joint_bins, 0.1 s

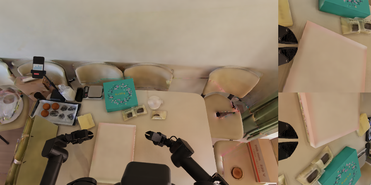R joints -2 -34 38 -114 7 35 28, 385 -35 136, 42 58 -70, 90 -38 22, 6. L joints 15 47 5 -95 -12 2 -60, 370 366 140, 31 -44 -84, -94 -27 -21, 6. Camera 65 26 1384, 47 0 -88, 2 -100 1

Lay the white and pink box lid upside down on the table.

125 129 134 128 130 131 131 8 127 130 125 132 127 121 128 9
